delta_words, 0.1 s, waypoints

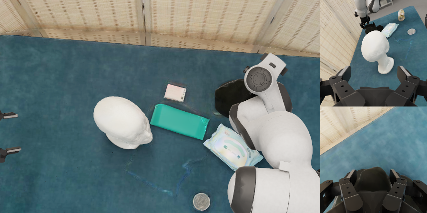R 364 1268 473, 28 90 32, 76 -1 -65, 62. L -393 1012 228, 83 49 27, 4 42 -91, 85. Camera 1377, 0 96 29, 100 0 0

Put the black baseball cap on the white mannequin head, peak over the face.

R left 1 ccw 1 close 31 L right 0 tipaway 0
